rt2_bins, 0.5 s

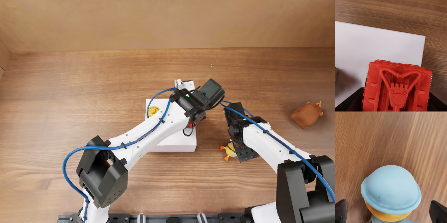R 264 -264 41, 8 -34 -94, -97 -23 0, 79. L 358 -45 153, 46 5 -89, 15 -99 3, 53. Camera 29 6 850, 43 1 -91, -1 -100 -2

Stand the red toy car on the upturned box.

0 128 127 123 127 129 126 41 128 128 127 127 127 128 220
